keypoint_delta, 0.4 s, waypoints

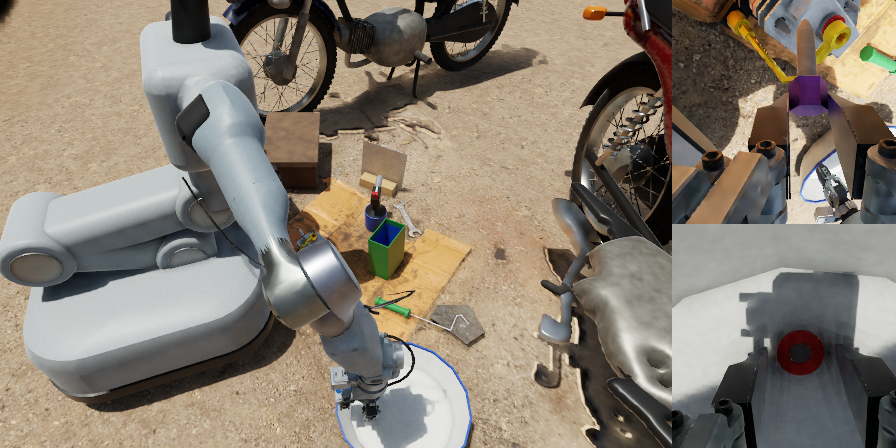R 79 1075 387, 1 100 -1, -9 1 100, 36. L -169 868 942, 46 80 -39, 88 -46 10, 19. Camera 1109, 0 71 71, 100 0 0

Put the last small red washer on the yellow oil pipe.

R500502500501500496500500505 L500500500483508498517491502
